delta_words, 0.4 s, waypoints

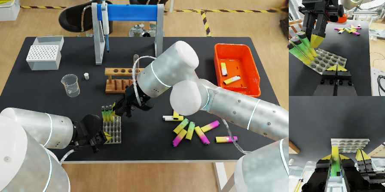R -104 805 576, -65 76 -2, 5 1 -100, 21. L -124 839 481, 63 71 32, 44 1 -90, 0. Camera 859, 1 78 63, 100 -1 0

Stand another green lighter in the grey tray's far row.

R down 5 near 1 tipaway 0 close 12 L tipaway 0
